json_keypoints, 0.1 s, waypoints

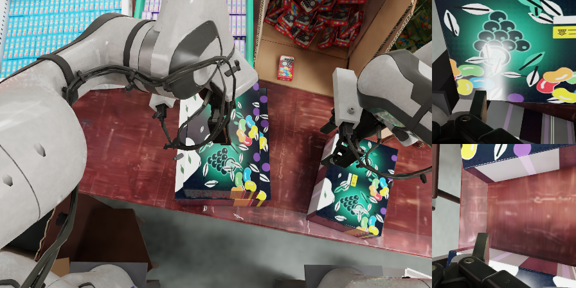R 332 -222 202, -18 42 -89, 95 -14 -27, 89. L 350 1 286, -22 -19 -96, 97 -13 -20, 89. Camera 71 25 948, 34 0 -94, 1 -100 0
{"right": {"points": [354.2, -271.8, 308.8, 280.2, -213.7, 216.6, 383.9, -229.3, 187.7]}, "left": {"points": [377.2, 24.3, 400.3, 403.3, -6.2, 274.8, 297.7, 8.1, 296.5]}}

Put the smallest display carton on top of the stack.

{"right": {"points": [330.7, -327.8, 294.9, 258.0, -270.9, 200.9, 362.9, -283.9, 175.0]}, "left": {"points": [377.4, -62.9, 397.9, 396.8, -96.0, 271.9, 293.0, -75.9, 297.6]}}
